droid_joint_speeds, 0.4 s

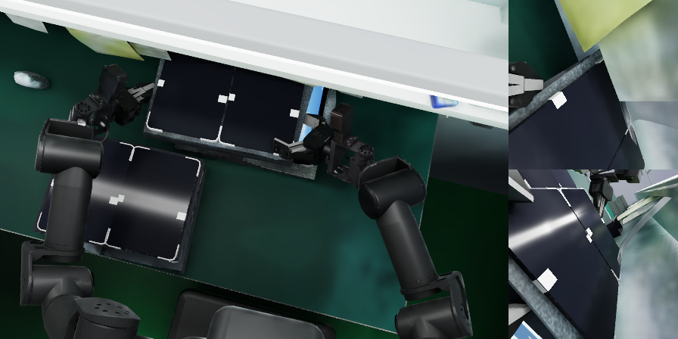R joints -38 -21 40 -81 -47 35 28, 539 54 169, 32 89 -33, 81 -44 -39, 107. L joints -13 35 8 -94 7 42 -47, 555 390 160, 72 -39 -57, -49 -87 -3, 0. Camera 137 24 1300, 24 6 -97, 25 -97 0

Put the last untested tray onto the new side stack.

[0.37, 0.10, 0.06, -0.75, -0.11, 0.23, -0.68, 0.00, 0.75, 0.02, 0.78, -0.23, 0.23, -0.39, -0.26, 1.00]
